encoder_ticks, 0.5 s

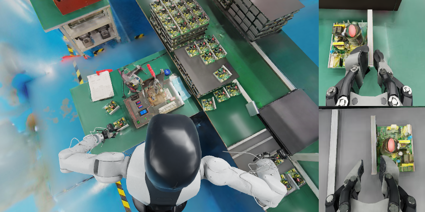R joints 13 20 -63 -63 35 1 -10, 64 -857 126, 32 -67 -67, -89 -45 2, 31. L joints 76 -23 -17 -65 63 -20 50, 240 384 49, 47 -70 -54, -83 -55 1, 8. Camera 77 23 1299, 31 0 -95, 3 -100 1
2194,2277,1330,1330,2451,2056,1933,31,2909,1792,1850,1311,2760,1817,2616,8

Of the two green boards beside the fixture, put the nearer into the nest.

1940,2439,1634,1041,2325,2121,1947,32,2910,1982,1819,997,2662,1854,2484,0
